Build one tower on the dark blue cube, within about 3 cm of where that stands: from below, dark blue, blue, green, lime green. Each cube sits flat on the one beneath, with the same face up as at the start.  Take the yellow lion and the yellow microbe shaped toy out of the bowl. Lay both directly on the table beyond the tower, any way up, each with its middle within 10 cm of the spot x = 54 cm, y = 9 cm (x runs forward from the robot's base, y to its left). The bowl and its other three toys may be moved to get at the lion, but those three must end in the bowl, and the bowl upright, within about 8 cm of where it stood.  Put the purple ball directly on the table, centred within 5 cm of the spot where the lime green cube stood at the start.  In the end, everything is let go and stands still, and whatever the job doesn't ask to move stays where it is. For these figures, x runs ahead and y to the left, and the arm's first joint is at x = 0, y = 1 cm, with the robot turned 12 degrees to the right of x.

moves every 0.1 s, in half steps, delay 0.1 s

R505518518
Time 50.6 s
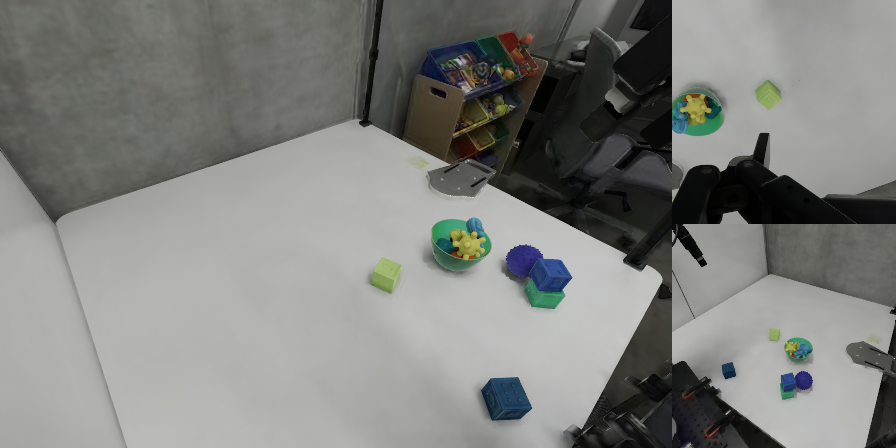C541 R560533315472593523407480468088e667471219

R509536533
R514554553500502500500
R516566569498504499500
R518570576
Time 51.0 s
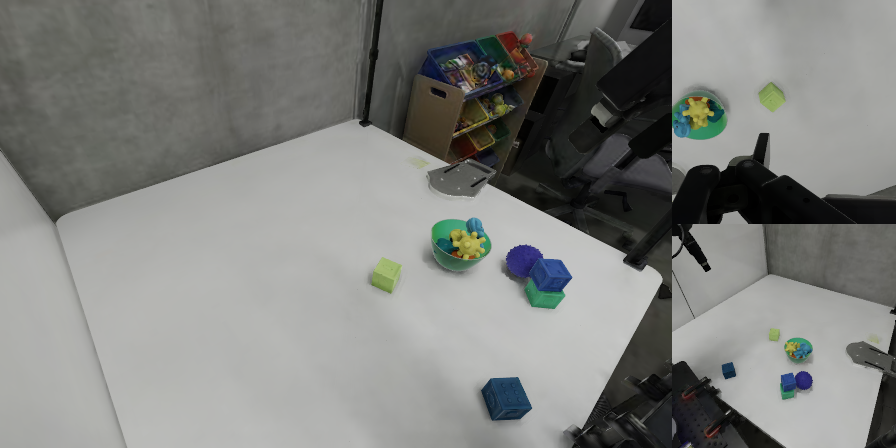C541 R562539320473594522407480470088e665470222

R517570577496508495500
R517570577495512494500
R515570578495514494500
R508546559498510496500
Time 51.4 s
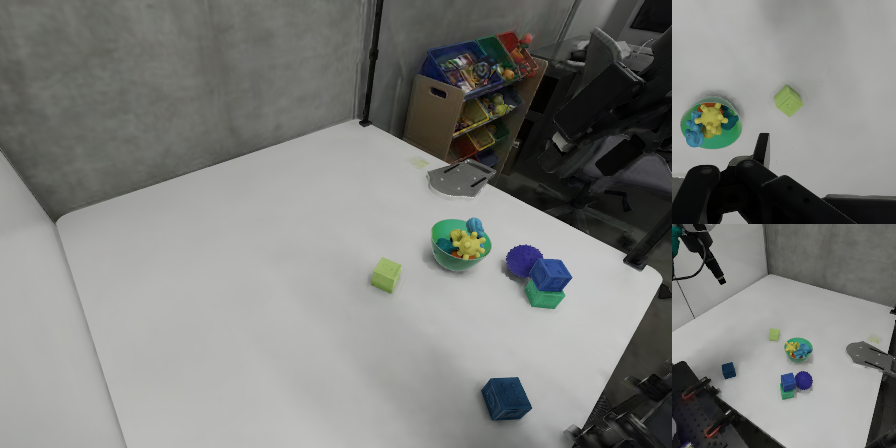C541 R565551329477595520405482476088e659466229

R507546558496512495500
R506548562496514495500
R509554572495516494500
R503540560495512497500
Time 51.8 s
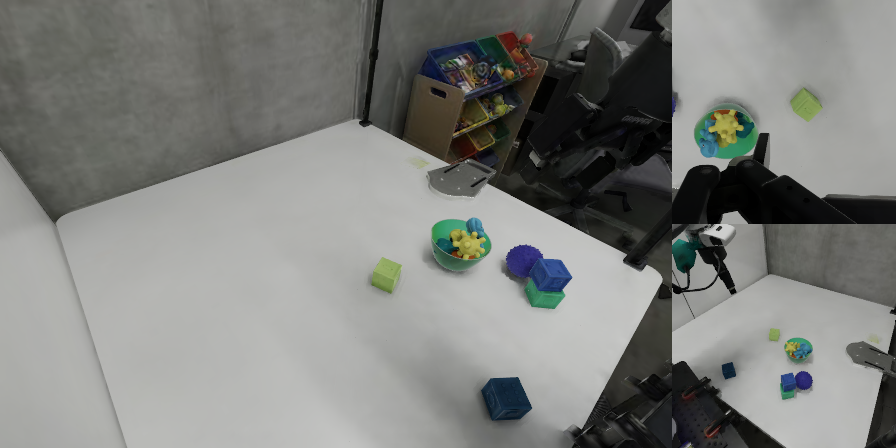C541 R568559336480596518403484482088e654464236

R500544563493514495500
R501548566493516495500
R504556575495518494500
R500542560496514495500
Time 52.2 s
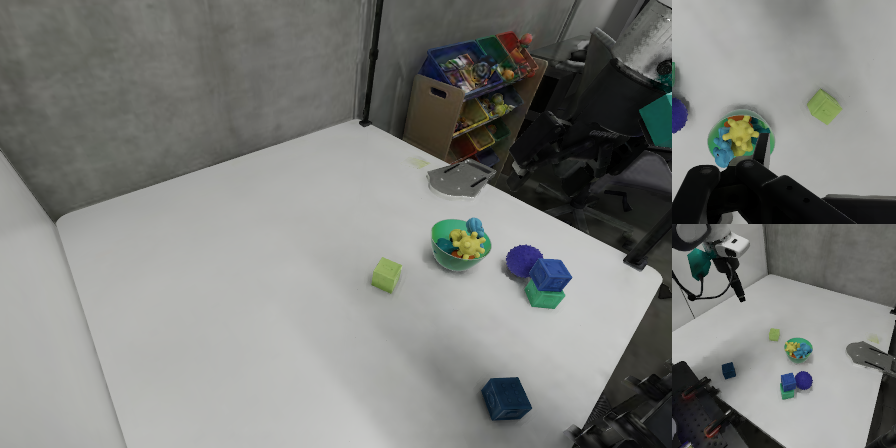C541 R570567343484598515402486489088e649463245

R500546563495514497500
R501550566493514495500
R504558573495518494500
R500544560496514495500
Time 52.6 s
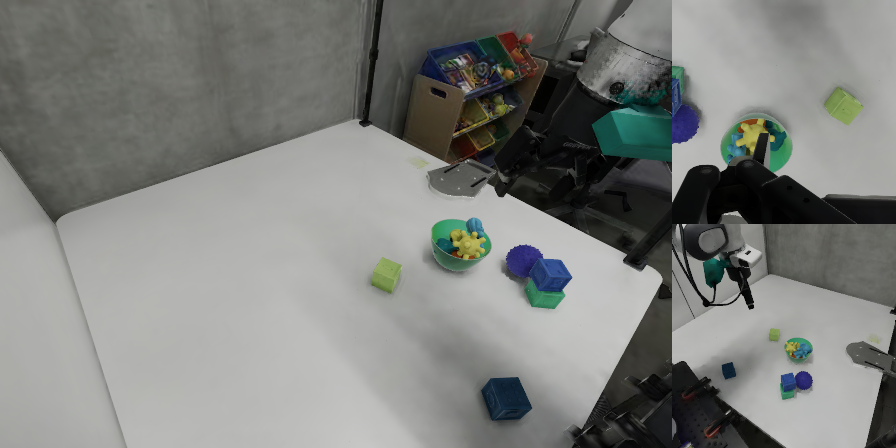C541 R572574350488598512401488495088e645463254

R499550562495514497500
R501552566495516497500
R504560575493518495500
R501546562495514497500
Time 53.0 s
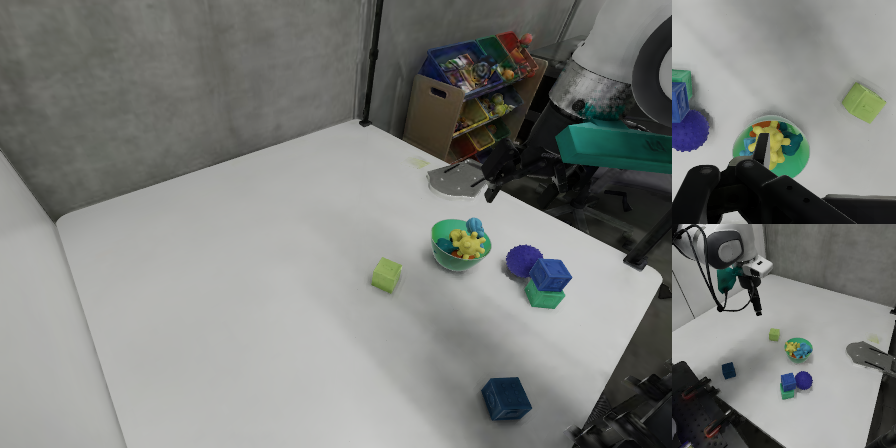C541 R574584357492599509400491504088e641464266

R501550566495514497500
R501556569495514494500
R507564575495518494500
R501548562495514497500
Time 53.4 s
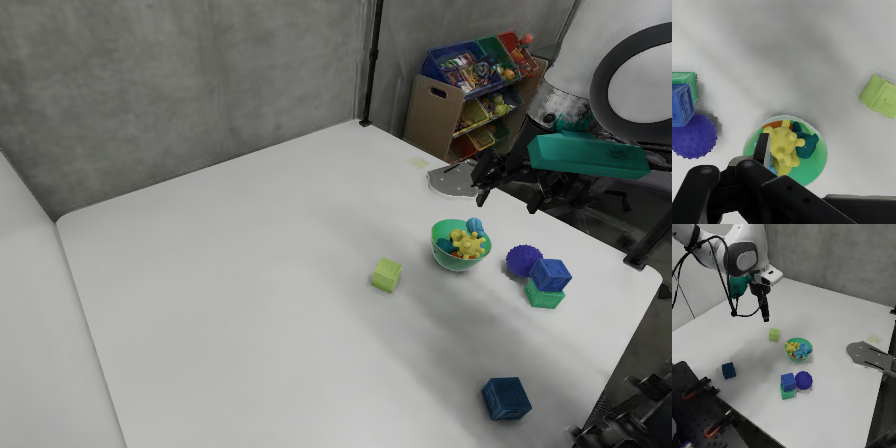C541 R576592364495600506401495510088e638467276

R505554564495514497500
R505556567495516494500
R508564573493518493500
R505550559495514494500
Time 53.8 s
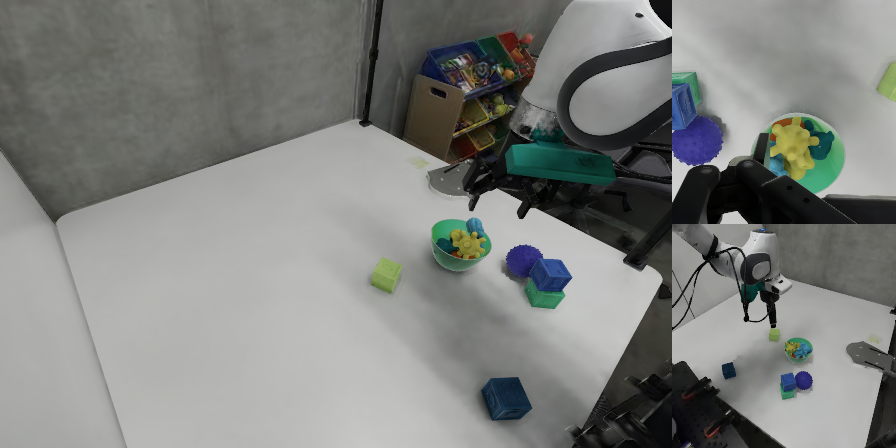C541 R577601372497600503402497518088e635472287

R505556559496510495500
R507560561496508495500
R511566566496508495500
R506550555498506496500
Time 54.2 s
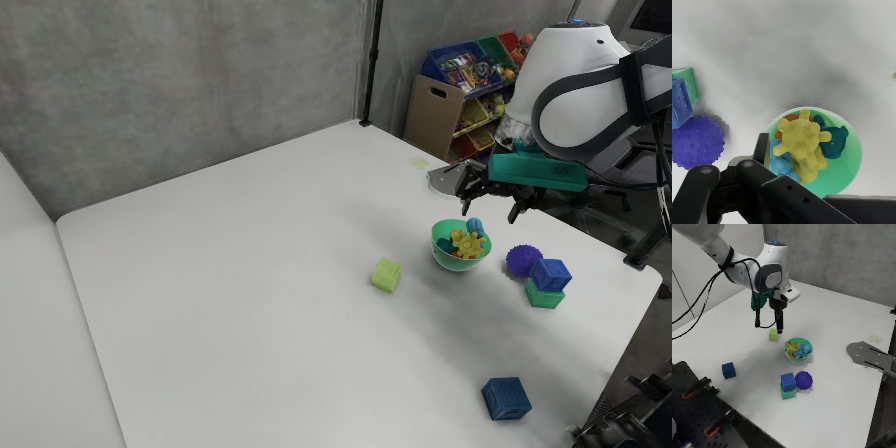C541 R579610378499600500402499522088e633478296

R506554555
R504554551
R504554551
R503550548
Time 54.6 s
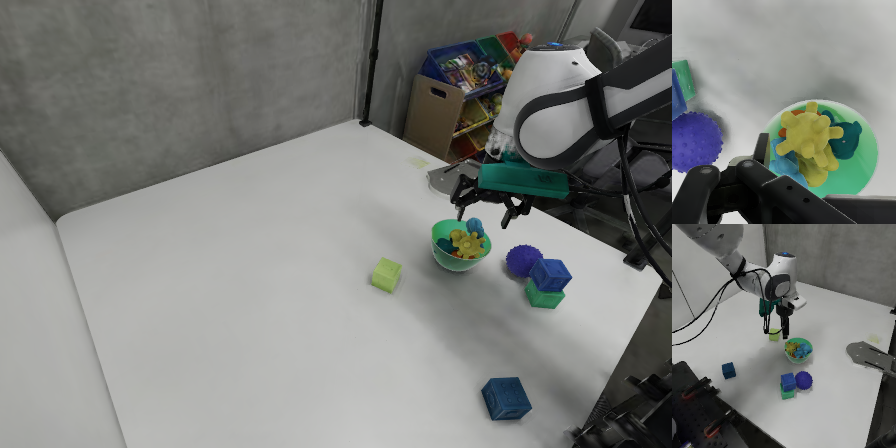C541 R581618383500600498403501523088e631483303

R502540543
R500532539
R501526534
R500522532
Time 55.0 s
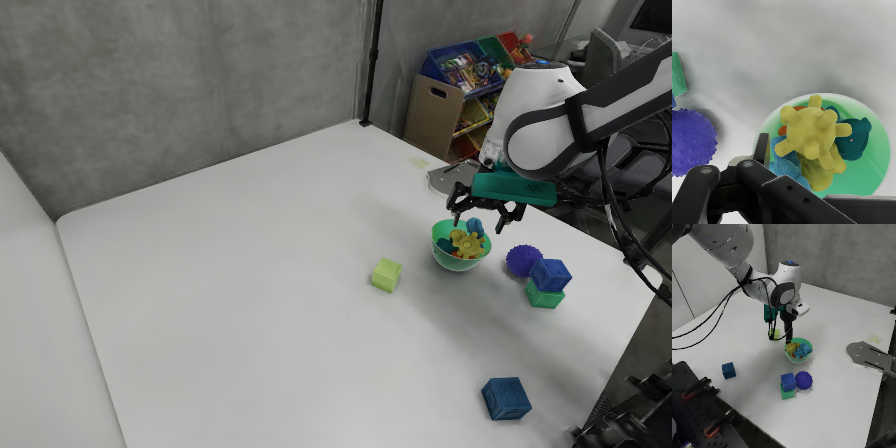C541 R581624386500600498403501524088e630487307

R500518529
R500518529
R501516527
R502518528
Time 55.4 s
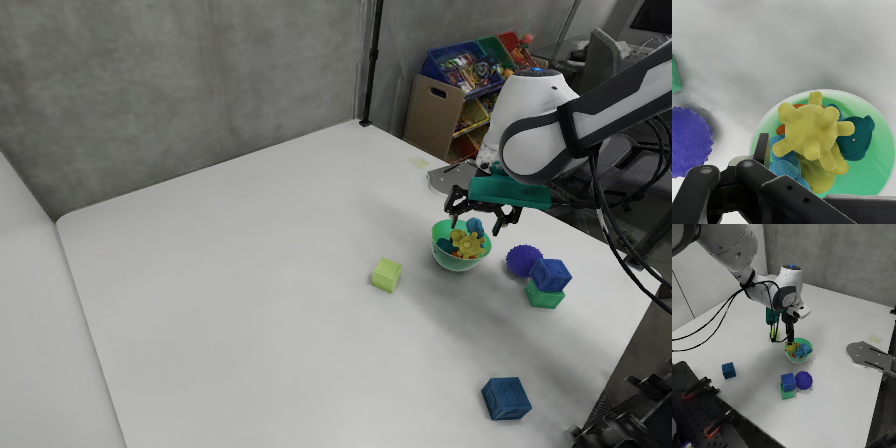C541 R581627388500600498403501524088e630490309

R502514526
R501508523
R500504522
R501500520
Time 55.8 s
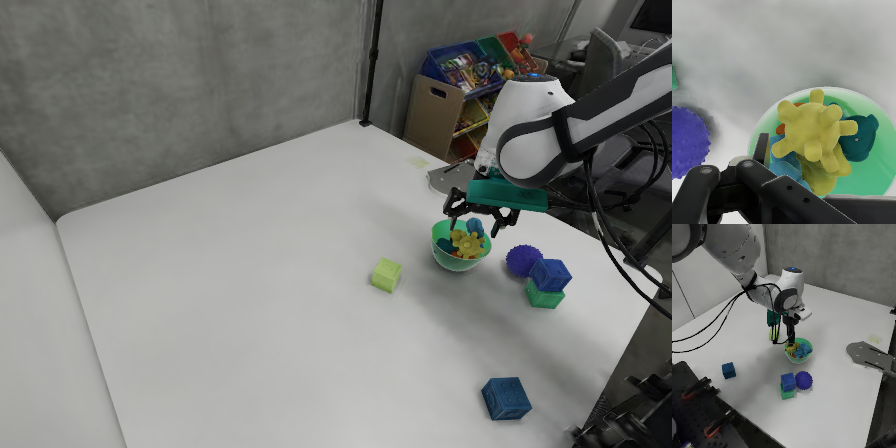C541 R581629389500600498403501524088e629491310

R501498520
R500498517
R500500514
R500500510
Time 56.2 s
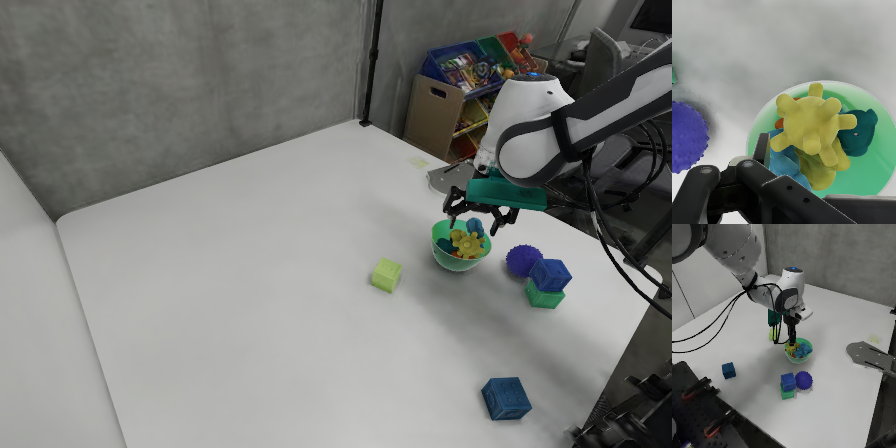C541 R581629390500600499403501524088e629491311

R499502504
hold
hold
hold
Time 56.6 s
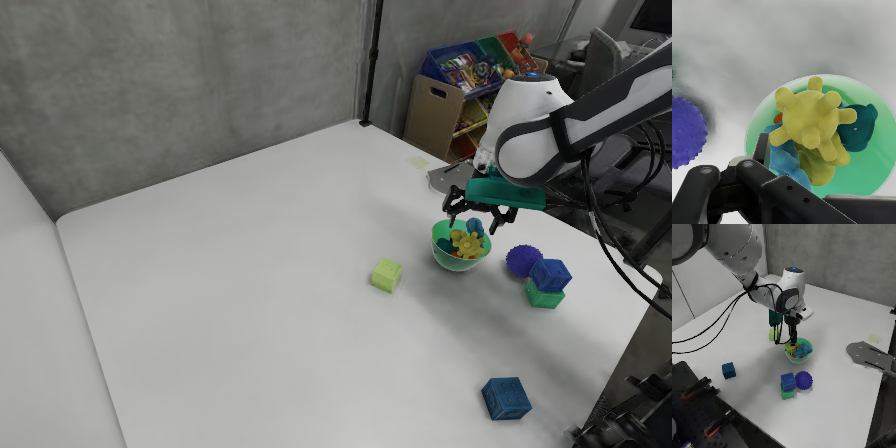C541 R581629391501600500403501523088e629492311

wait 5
R505508493500506500500
R509518487500512500500
R509526487500510500500
R506532485499510502500
R503540485499508502500
R501542488499506502500
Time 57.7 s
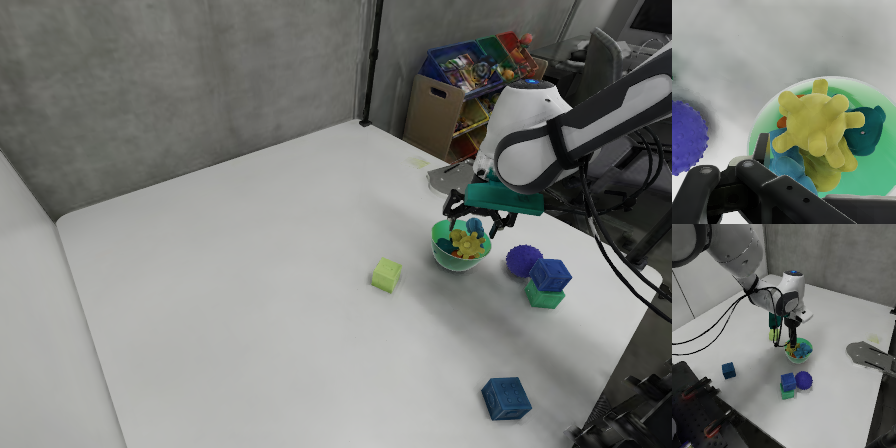C541 R582633391501600500403501525088e628494312

R501540488499506502500
R500536490500506500500
R498530492500506500500
R499524494500506500500
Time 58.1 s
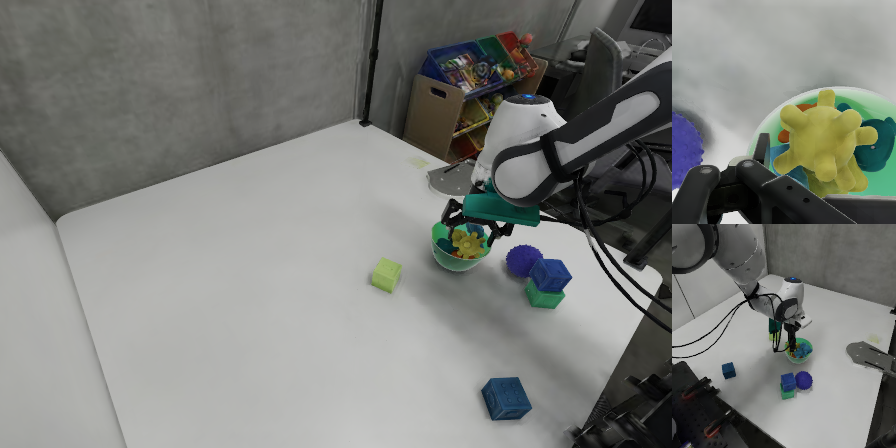C541 R583639390500600500403500526088e627496314

R498522496
R498520499
R498520499
R497518501
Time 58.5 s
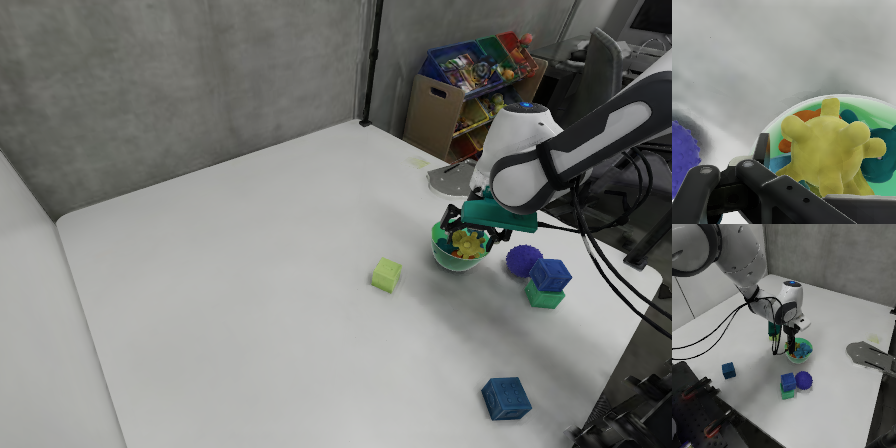C541 R583642389500600500403500526088e627498315

R497512501
R496508502
R497504501
R497502501
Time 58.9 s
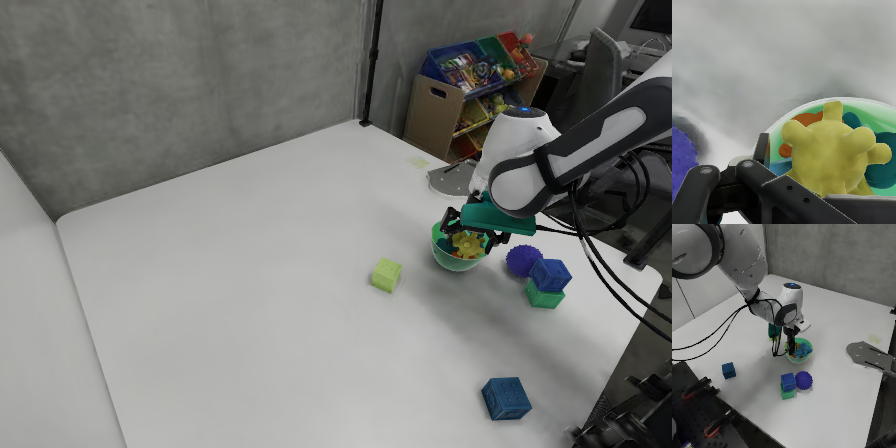C541 R583643389500600500403500526088e626499315

R496502499
R496502499
hold
hold
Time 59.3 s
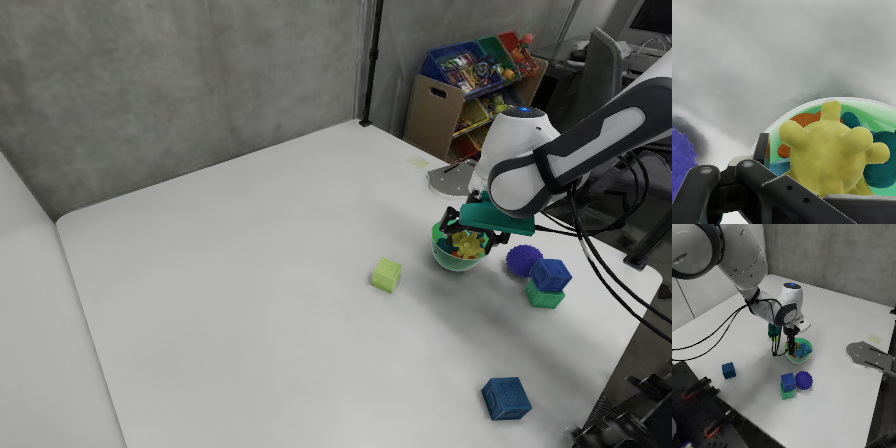C541 R583643389500600500404500527088e626499315

hold
hold
hold
hold
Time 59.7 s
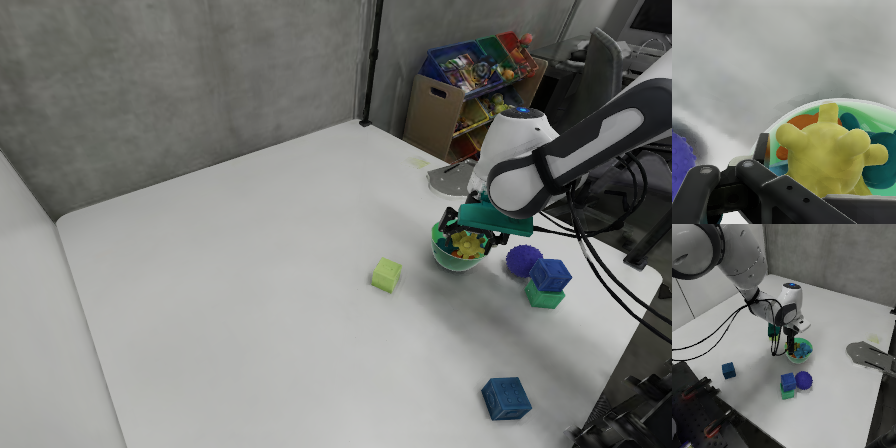C541 R582643389500600500404500528088e626499316

R502500501500500500460
R502500501500500500460
R502500501500500500460
R500500500500500500460
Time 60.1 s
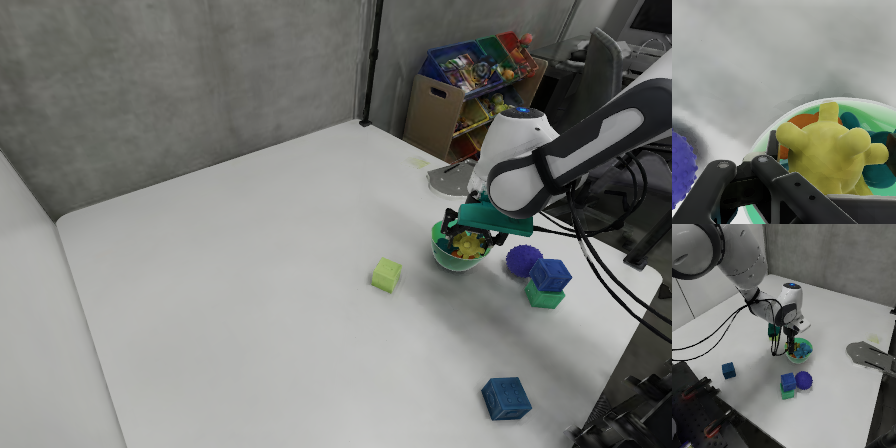C541 R582643389500600500404500528066e626499316

R500500500500500500460
R501500498500500500460
R501500498500500500460
R501500498500500500460
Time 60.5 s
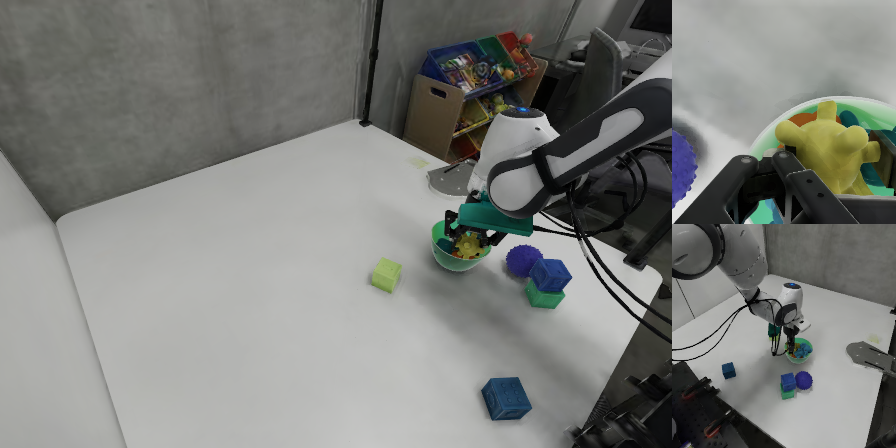C541 R582643390500600500404500528055e626499316

R501500498500500500460
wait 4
R499480497
R499460494
R491440484
R485422475
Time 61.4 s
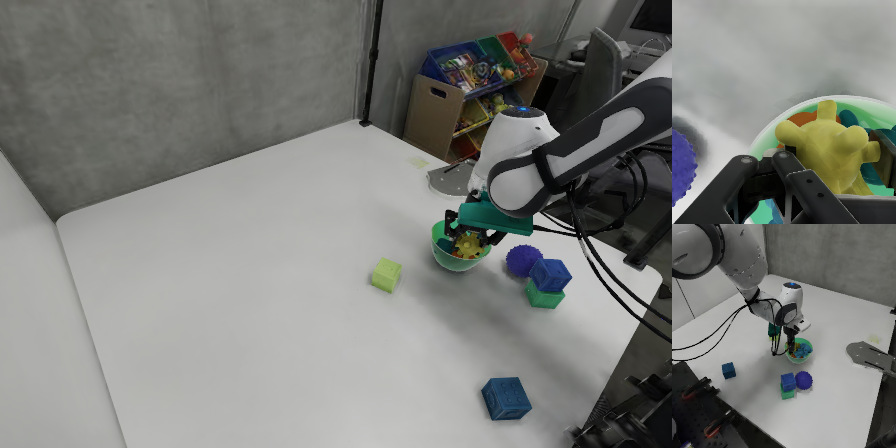C541 R582642390500600501404500528055e626498315

R470424448500500500490
R458434423499500502490
R454448408499500502490
R451466401502500504490
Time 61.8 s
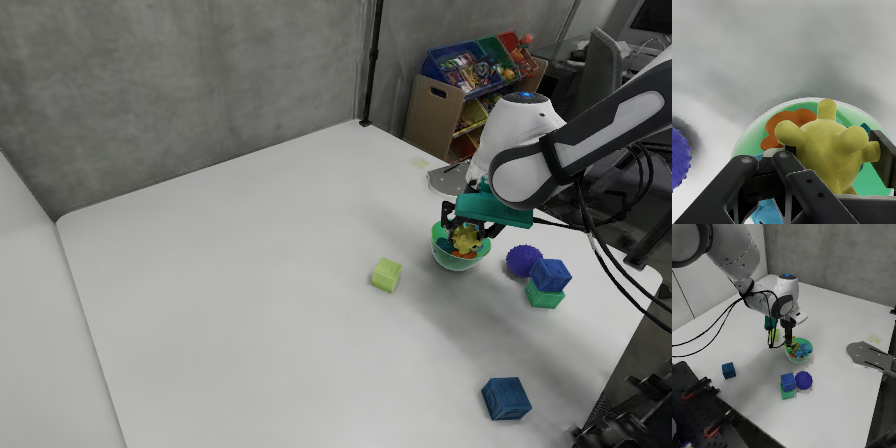C541 R575634385499600502404498528055e625493310

R450478403507500505490
R452488404508500506490
R469488425507500505490
R471492429508500503490
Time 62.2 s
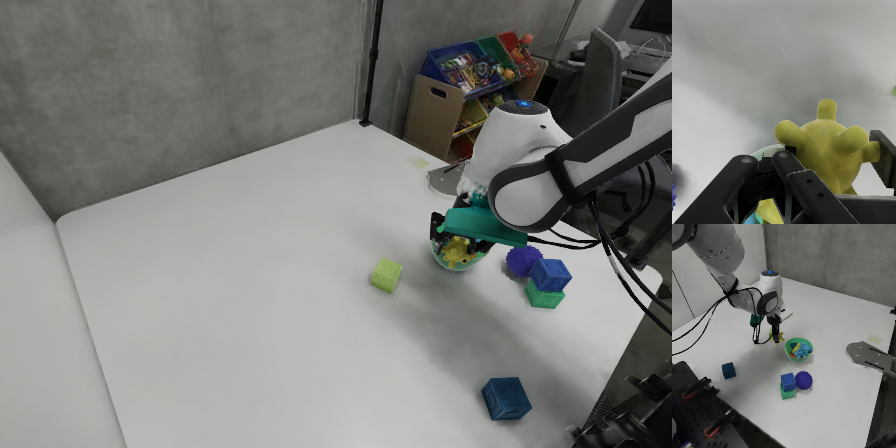C541 R566634373496600505404495527055e622489305

R470494434509502504490
R463498426511502505490
R471496439509500504490
R469498435509500504490
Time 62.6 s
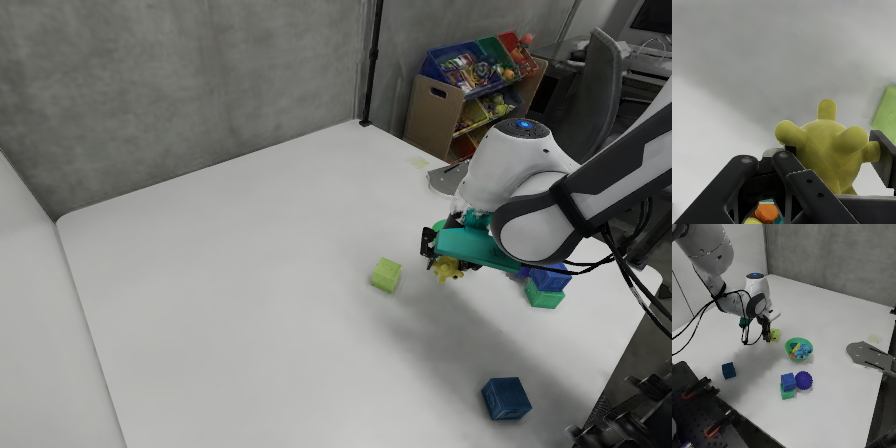C541 R559636364493599510404491527055e617489301

R466500436511500505490
R461504430511502505490
R472502442509500504490
R469510442509500504490
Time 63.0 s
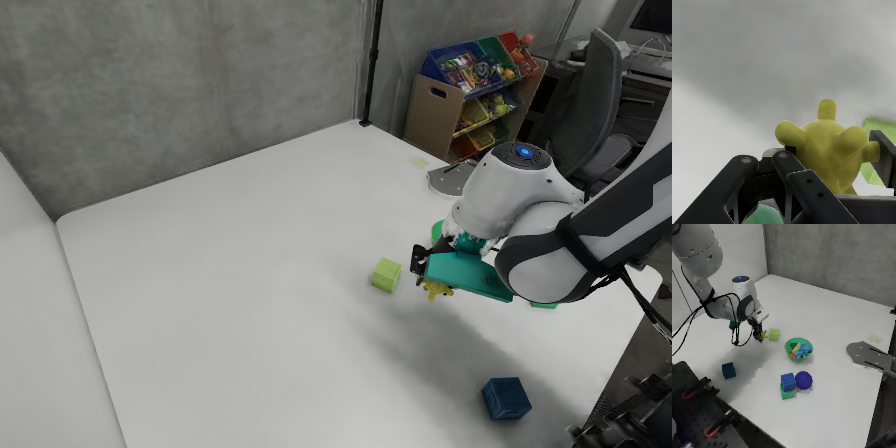C541 R552638355490598515405487527055e611489296

R466518443508500506490
R460526438510502507490
R469524450507502505490
R468534451506500502490
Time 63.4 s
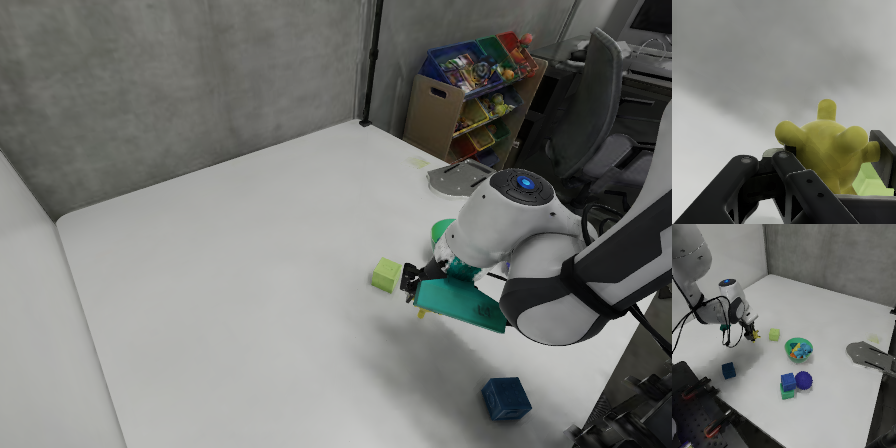C541 R545642346487597519405482526055e604490291

R468540454
R468544459504502501490
R470540465
R474540477
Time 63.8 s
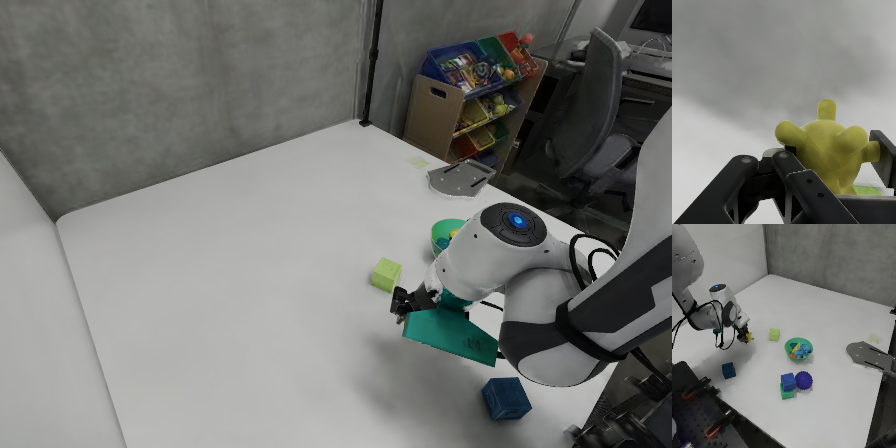C541 R541648338487597521405482525055e597494286

R478538490
R482536498
R484532501
R486528503
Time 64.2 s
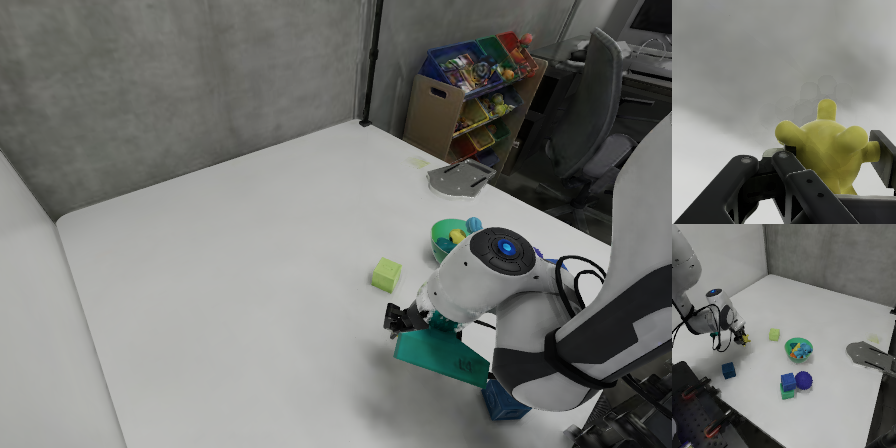C541 R539653335487597521405482525055e592498284

R488520504
R489516505
R491516506
R493516507
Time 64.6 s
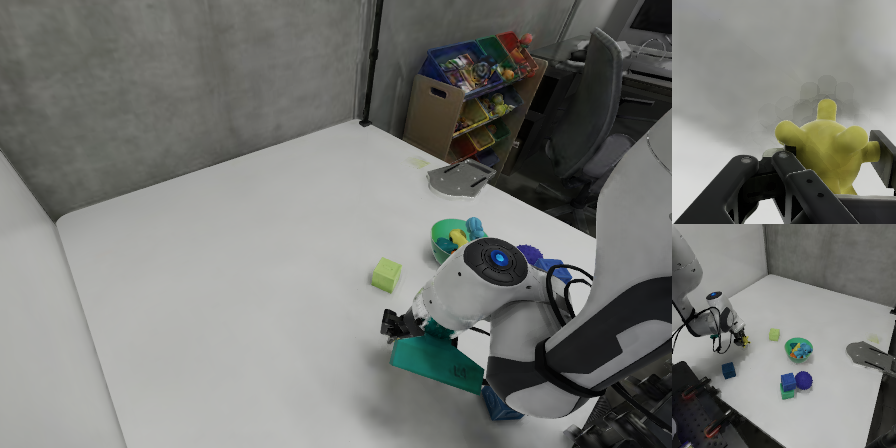C541 R538656334487597521405482525055e590501284

R494516505
R495516507
R495510507
R494506508
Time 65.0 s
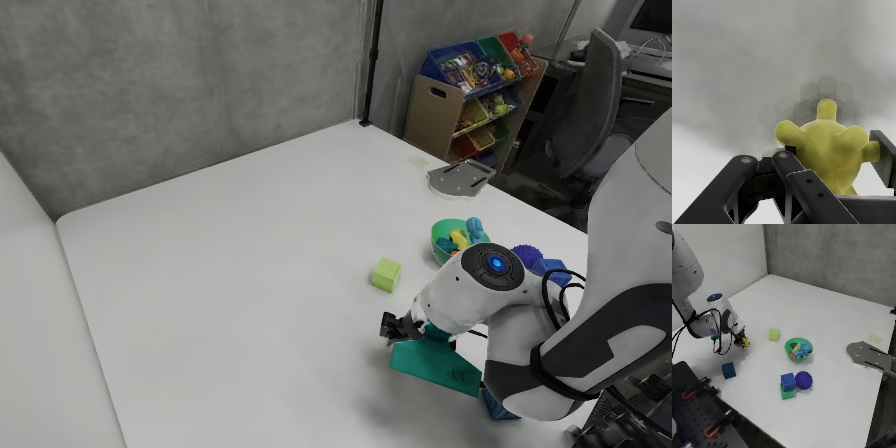C541 R538658334487597521405482525055e589503285

R493502507
R494500505
R494500505
R497500505
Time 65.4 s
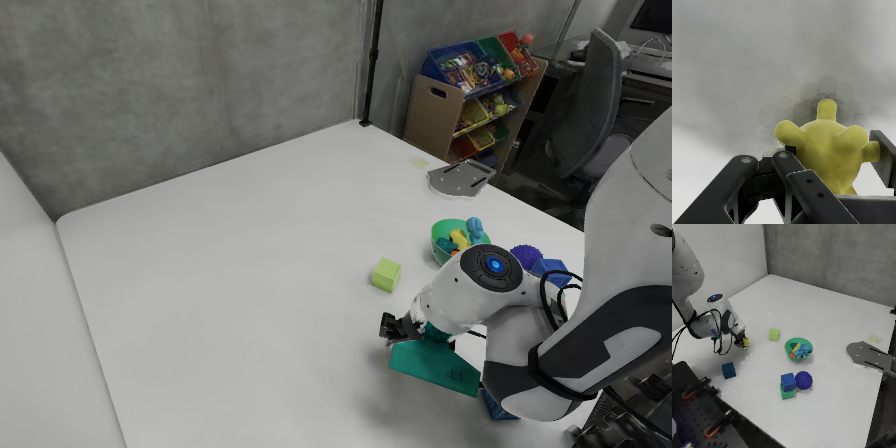C541 R538658334487597521405482526055e589503285

R497500505
hold
hold
hold
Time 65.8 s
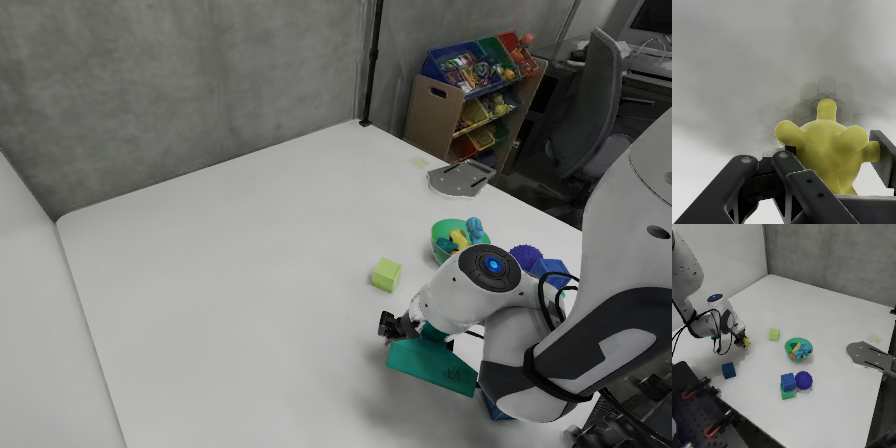C541 R537658335487597522406481527055e589503284

hold
hold
hold
hold
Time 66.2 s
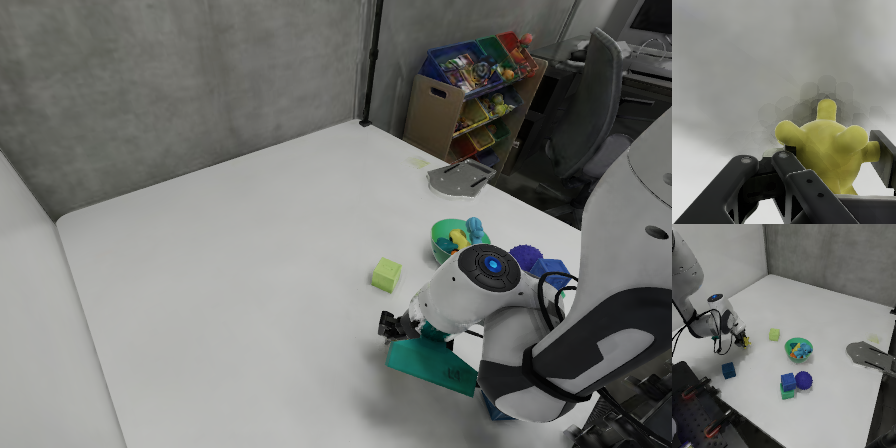C541 R537658335487597522405481526055e588504284

hold
R501500498500500500534
R501500498500500500534
R501500498500500500534
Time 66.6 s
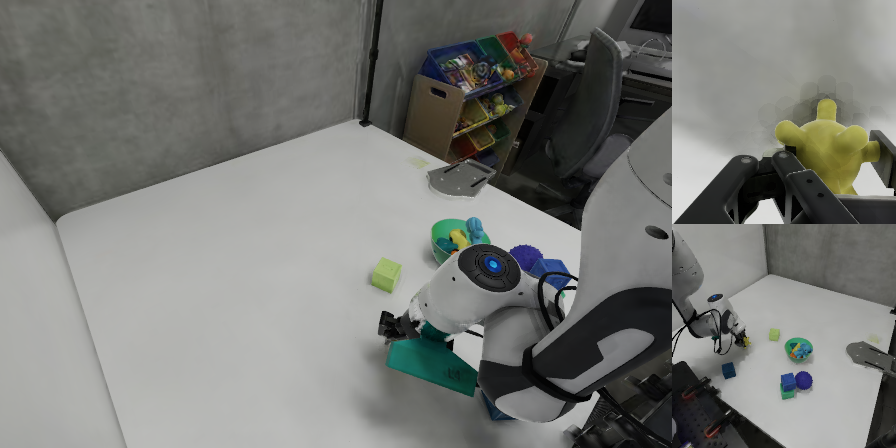C541 R537658335487597522405481526063e588504284

R501500498500500500525
R501500498500500500517
R501500498500500500508
hold
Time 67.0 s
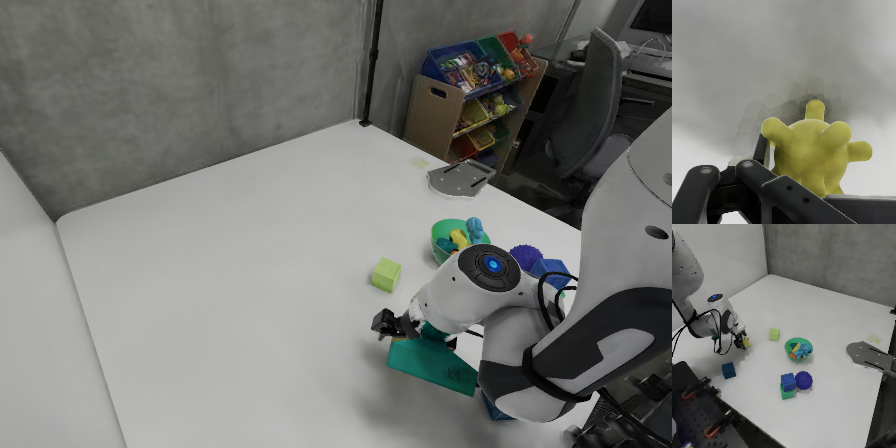C541 R537658335487597522405481526088e589504284

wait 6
R509476501
R515452503
R535420519498510503500
R555390530495522504500
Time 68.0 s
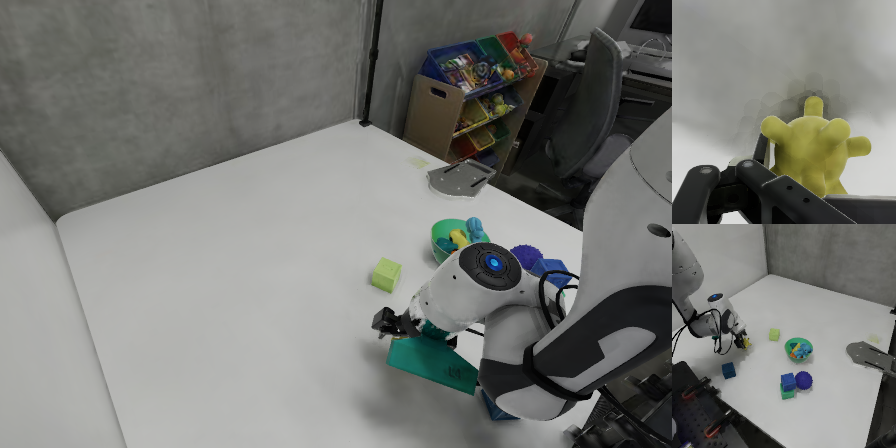C541 R538656337487596523406481527088e591501285

R574382551492534504500
R590382564489542505500
R590402564488542504500
R583422556488540504500
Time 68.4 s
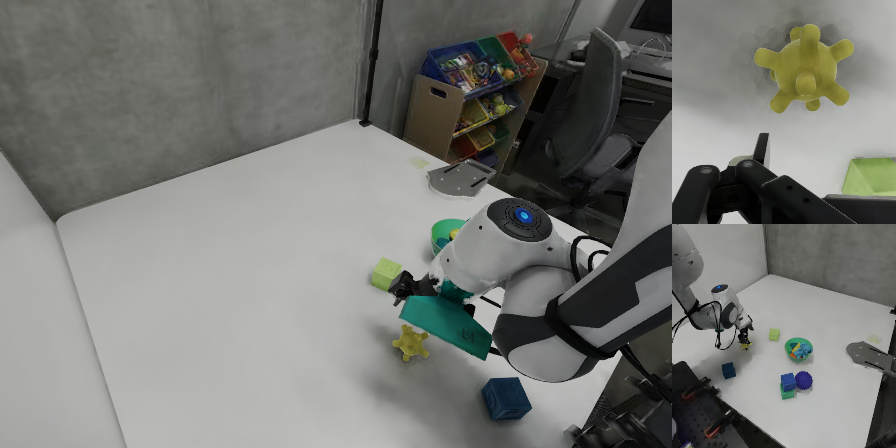C541 R547641348487596524413477544088e600492287

R569440547488536504500
R562450545488534504500
R558456547488534504500
R557458548488532504500
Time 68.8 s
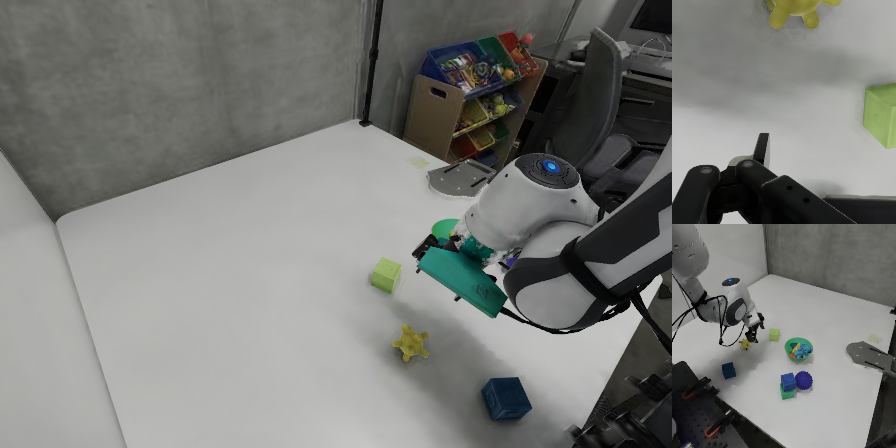C541 R557635359489597524424476560088e608486290

R555460554488532504500
R553462561487534505500
R548464564489534505500
R547468569489532505500
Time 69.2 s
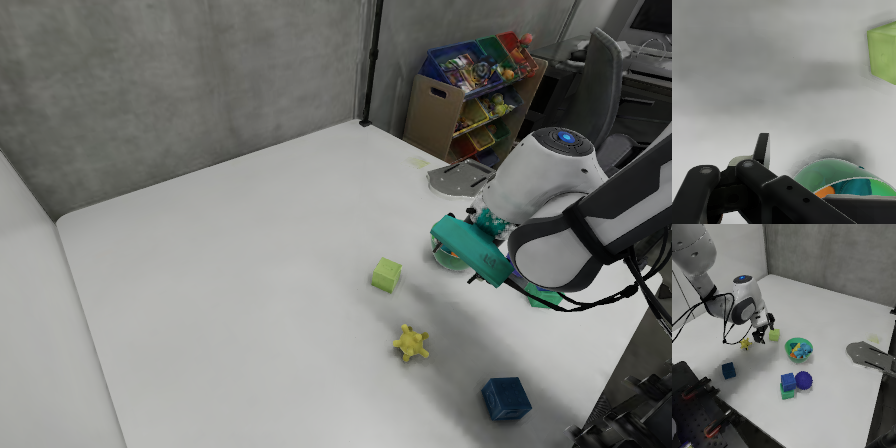C541 R567631369490597522436477573088e614484293

R545470569489532505500
R542474570488532507500
R541480572489522505500
R537486566491512503500
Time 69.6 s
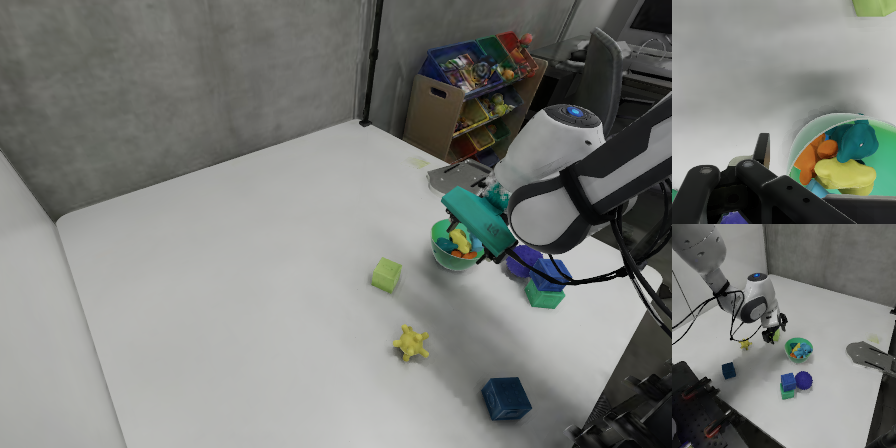C541 R574628379491597521447477582088e618484296

R530494559493506500500
R523500552493502500500
R512504540494500501500
R507506532494498501500
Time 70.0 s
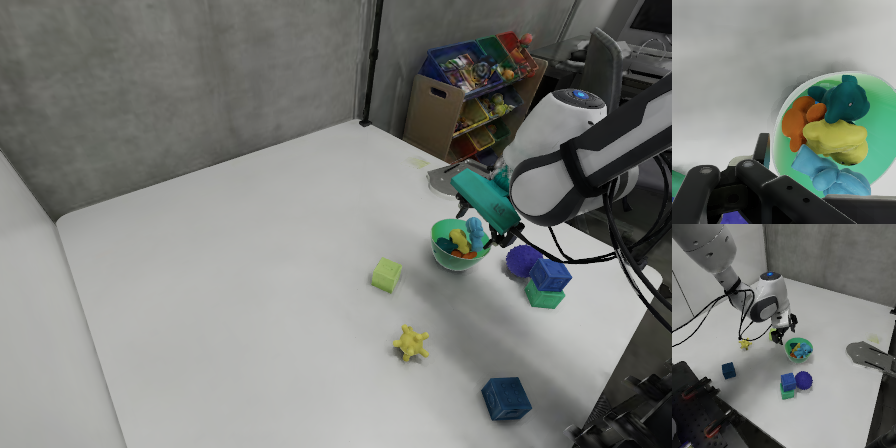C541 R581626388491597521451477584088e621485300

R504508527494498501500
R503506524494500501500
R503506524494500501500
R504504522493500500500
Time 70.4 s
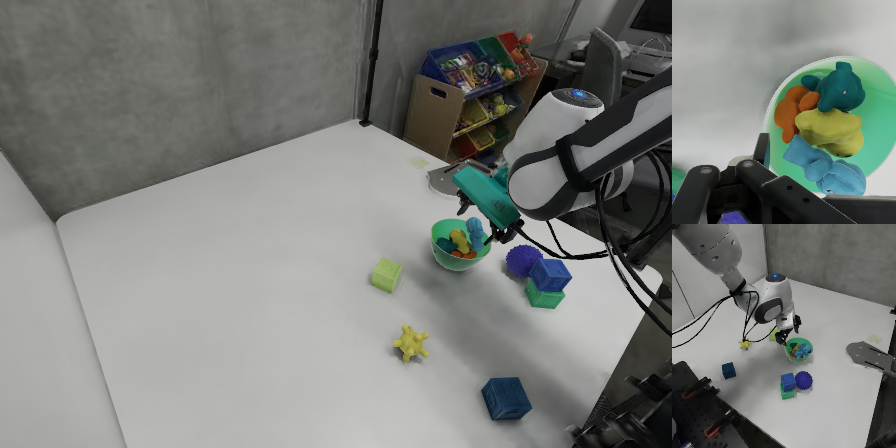C541 R582627391491597521451477584088e622487302

R504504522493500500500
R503504521494500501500
R500502517
R499502512494498501500
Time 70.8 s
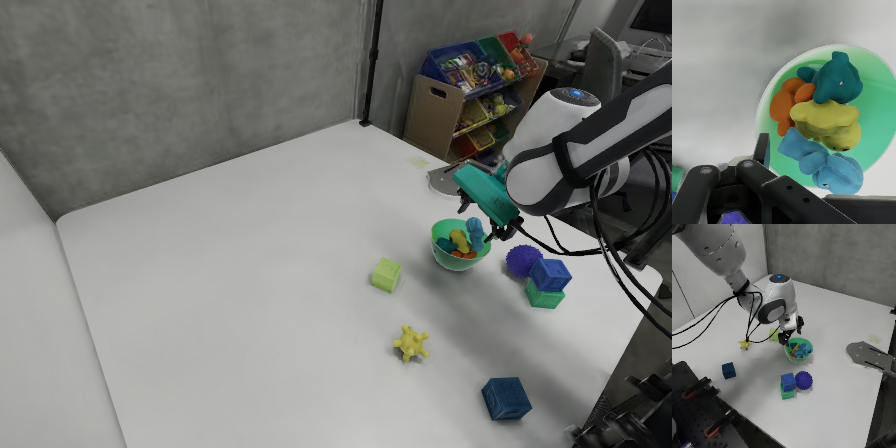C541 R583628394491597521451478584088e622488304

R497500508494498501500
R495500507494498501500
R495498504494500501500
R495498504494500501500
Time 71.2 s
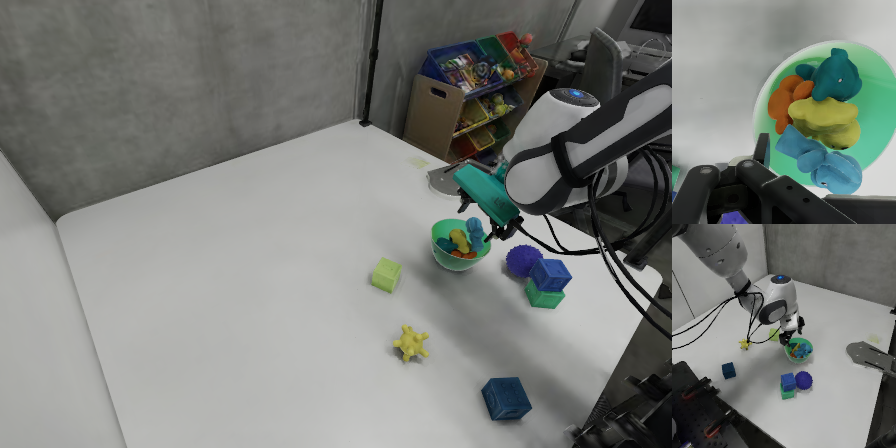C541 R583629394491597520451478584088e622488304

R497498505
R499498504
hold
hold
